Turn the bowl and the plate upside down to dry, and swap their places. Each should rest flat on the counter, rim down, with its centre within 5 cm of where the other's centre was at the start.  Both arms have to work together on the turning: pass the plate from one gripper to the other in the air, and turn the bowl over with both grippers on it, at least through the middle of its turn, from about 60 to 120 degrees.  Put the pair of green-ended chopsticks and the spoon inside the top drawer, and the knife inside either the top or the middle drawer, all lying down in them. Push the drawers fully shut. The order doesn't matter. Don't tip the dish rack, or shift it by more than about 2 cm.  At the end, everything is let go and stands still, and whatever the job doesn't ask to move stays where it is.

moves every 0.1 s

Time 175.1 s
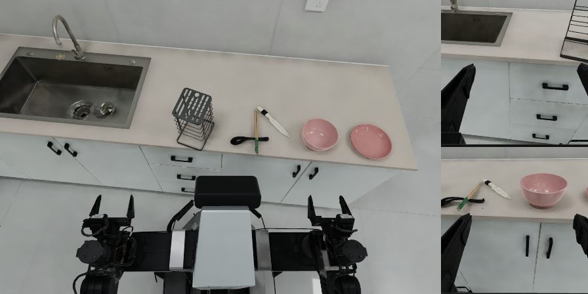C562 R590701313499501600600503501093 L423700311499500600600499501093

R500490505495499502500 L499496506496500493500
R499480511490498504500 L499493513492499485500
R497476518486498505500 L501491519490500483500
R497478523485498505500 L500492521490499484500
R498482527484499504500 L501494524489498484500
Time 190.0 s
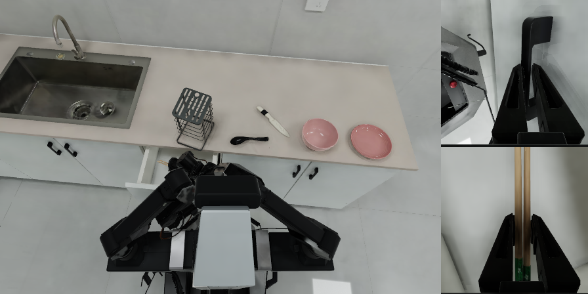C562 R464776365453579540538477590014 L454779328483581556507445583008

R502527505 L499503498
R501521504 L499503498
R501517503 L499503498
R501515502 L499503498
R501513503 L499503498
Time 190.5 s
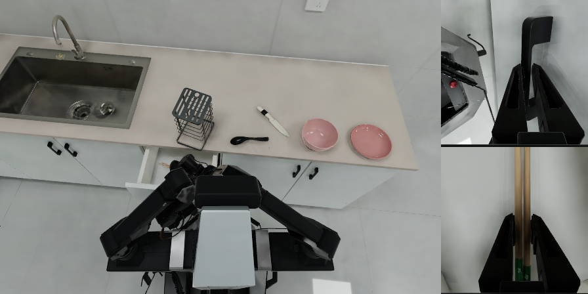C562 R464783366454579540538477590014 L454779328483581556507445583008

R501512503 L499503498
R501511503 L499503498
R501511502 L499503498
R501511502 L499503498
R501508502 L499503498
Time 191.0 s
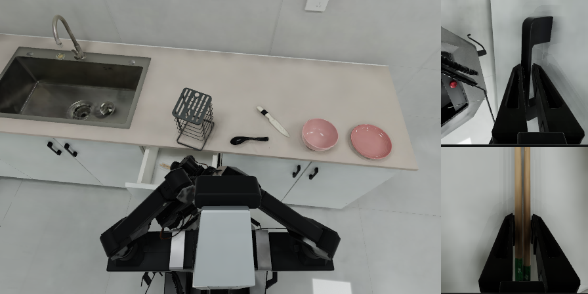C562 R464787366454579540538477590014 L454779328483581556507445583008

R501505501500500500515 L499503498
R501502502500500500515 L499503498
R501502502500500500511 L499503498
R501502502 L499503498
R501502501 L499503498
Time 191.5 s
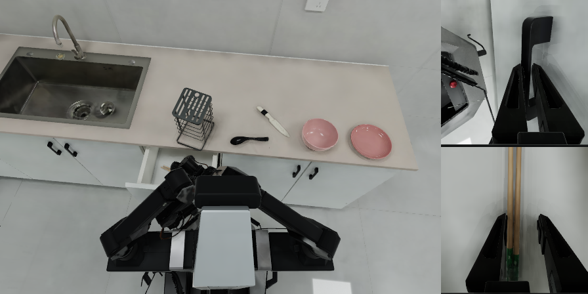C562 R464787366453579540537477590027 L454779328483581556507445583008

R501502501 L499503498
R501502501 L499503498
R501502501 L499503498
R501502501 L499503498
R501502501 L499503498
R501502501 L499503498
R501502501 L499503498
R501502501 L499503498
R501502501 L499503498
R501502501 L499503498
R501502501 L499503498
R501502501 L499503498
R501502501 L499503498
R501502500 L499503498
L499503498
L499503498
R500485498 L499503498
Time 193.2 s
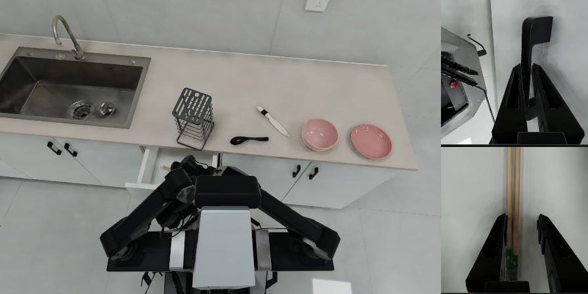C562 R464788367454579540538477590027 L454779328483581556507445583008

R500469497 L499503498
R499451496 L499503498
R498440495 L499503498
R503437491 L499503498
R508439489 L499503498
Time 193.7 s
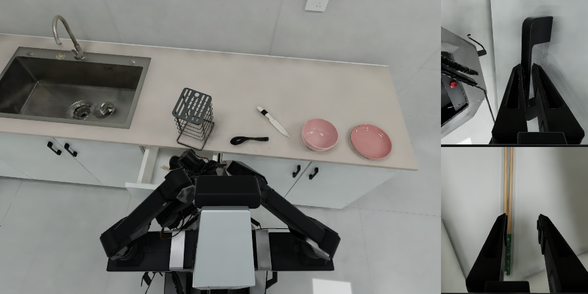C562 R467767364454580539537477590027 L454779328483581556507445583008

R517442490 L499503498
R522443491 L499503498
R531452493500498501500 L499503498
R538458497499496501500 L499503498
R541470503499495501500 L499503498
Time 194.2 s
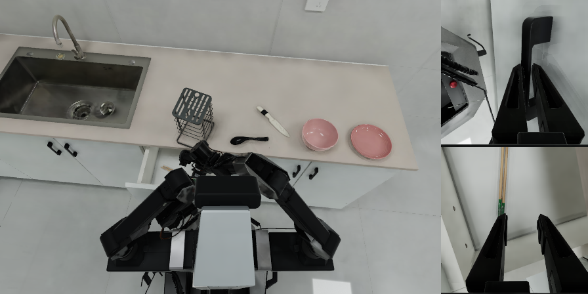C562 R480747360452580535532479592027 L454779328483581556507445583008

R539477506500495501500 L499503498
R536483506499496501500 L499503498
R536486508499495500532 L499503498
R535487511500495500532 L499503498
R536488512499496501519 L499503498
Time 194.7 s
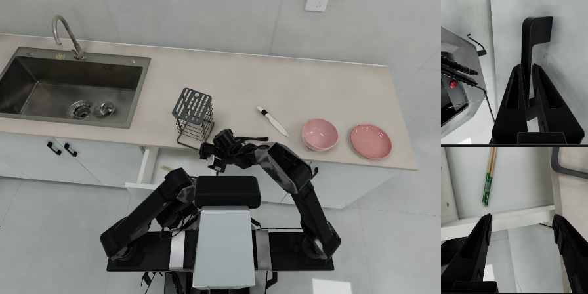C562 R497741363448581529522480596056 L454779328483581556507445583008

R535489514498496500500 L499503498
R535490518499496500500 L499503498
R534490520499496500500 L499503498
R533489521499496500500 L499503498
R533489522499496501500 L499503498
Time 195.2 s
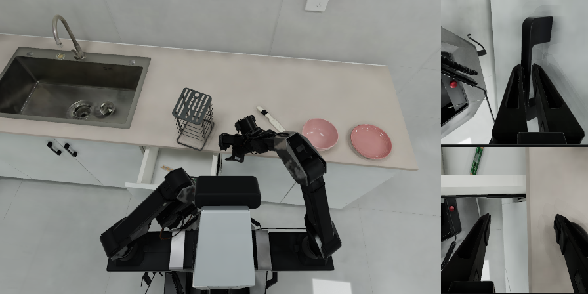C562 R514737371446582520511483598058 L454779328483581556507445583008

R533490522499496501500 L499503498
R534491521499496500500 L499503498
R534492519499496500500 L499503498
R534494518498496500500 L499503498
R535494517498496499500 L499503498
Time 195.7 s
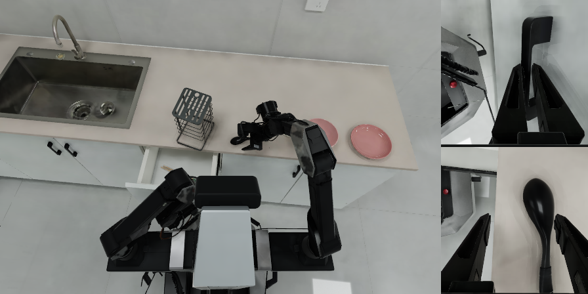C562 R530732380444582513501484599058 L454779328483581556507445583008

R534494516498496499500 L499503498
R530494514498496500500 L499503498
R521497510 L499503498
R517498508499499500500 L499503498
R515498506499497500500 L499503498
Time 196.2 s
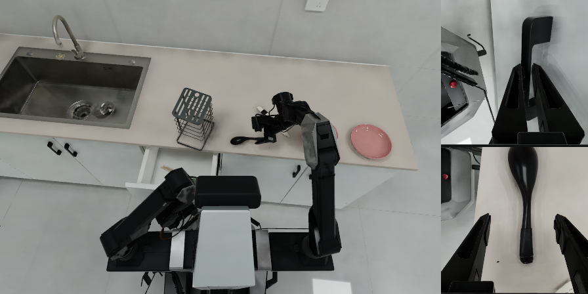C562 R542730385444582508494486599058 L454779328483581556507445583008

R514498506 L499503498
R513499506499499500500 L499503498
R510499504 L499503498
R508499504499499500500 L499503498
R507499503 L499503498
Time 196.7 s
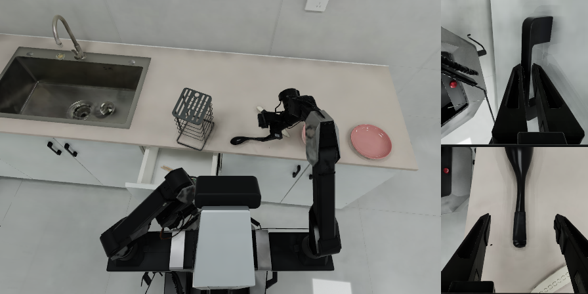C562 R547728387444582506491487599058 L454779328483581556507445583008

R507500503499499500500 L499503498
R507500502 L499503498
R506500502 L499503498
R503500501 L499503498
L499503498
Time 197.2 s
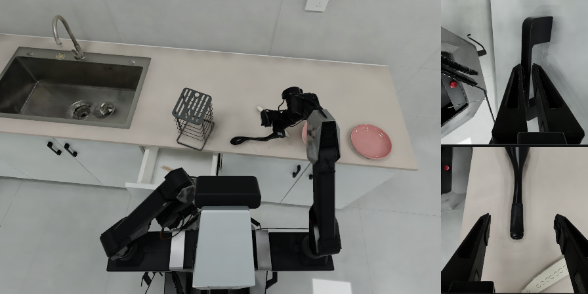C562 R549728388443582505491487599058 L454779328483581556507445583008

L499503498
L499503498
L499503498
L499503498
L499503498
L499503498
L499503498
L499503498
L499503498
L499503498
L499503498
R491512500500499500479 L499503498
R483523500500499500479 L499503498
R480528498499500500488 L499503498
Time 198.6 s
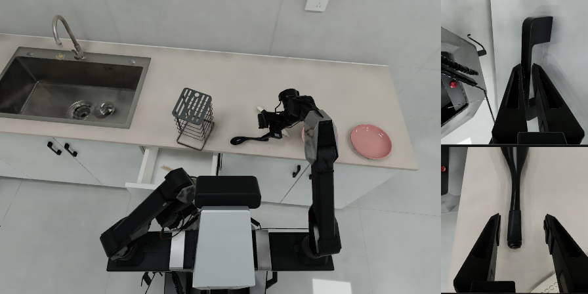C562 R546733389443582506490486599038 L454779328483581556507445583008

R482525497 L499503498
R487519498 L499503498
R489516499 L499503498
R491514500 L499503498
R492513500 L499503498
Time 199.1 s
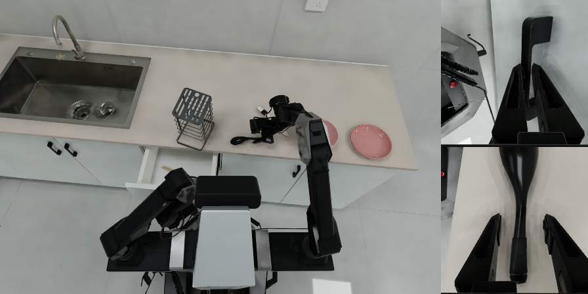C562 R540741389442582505490487599038 L454779328483581556507445583008

R495508500499500499463 L499503498
R498504499499500499463 L499503498
R500502500500500499478 L499503498
R500501500500501499489 L499503498
R500500500500501499489 L499503498
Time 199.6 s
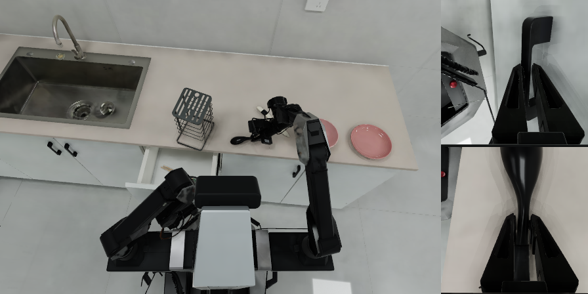C562 R539742389443582504490488599012 L454779328483581556507445583008

R500500500501500499489 L499503498
R498493498 L499503498
R497485497500501499490 L499503498
R493478491 L499503498
R489473488501502500490 L499503498
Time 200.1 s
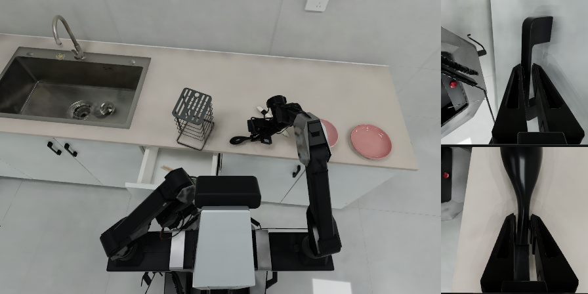C562 R538738386444582504491489599012 L454779328483581556507445583008

R485469482501503500490 L499503498
R483468478501503500490 L499503498
R488477486 L499503498
R495488495 L499503498
R500497500 L499503498
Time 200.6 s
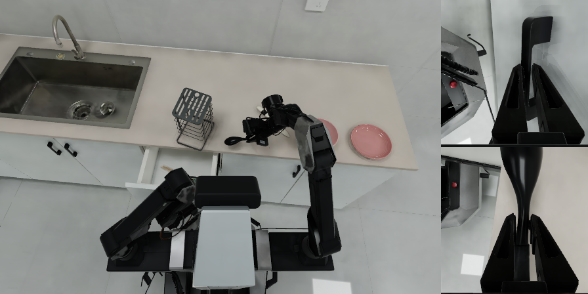C562 R532729380443582506493488599012 L454779328483581556507445583008

R502499501 L499503498
R501499501 L499503498
L499503498
L499503498
L499503498
L499503498
L499503498
L499503498
